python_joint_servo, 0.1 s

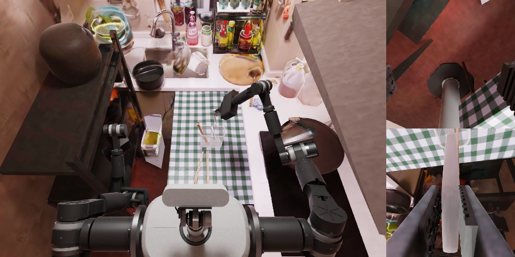R joints -32 80 67 -73 58 100 133, 637 -117 358, 14 56 -82, -98 19 -4, 13. L joints -112 -103 92 -107 15 129 -38, 479 424 147, 1 0 -100, 65 -76 1, 80. Camera -132 1 1359, 56 1 -83, 0 -100 -1
right.servo_j([-0.563, 1.400, 1.171, -1.273, 1.014, 1.741, 2.326])
right.gripper.move(0.013)
left.servo_j([-1.950, -1.803, 1.608, -1.876, 0.262, 2.251, -0.670])
left.gripper.move(0.080)

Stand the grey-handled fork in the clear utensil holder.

right.servo_j([-0.563, 1.406, 1.178, -1.257, 1.017, 1.746, 2.324])
right.gripper.move(0.000)
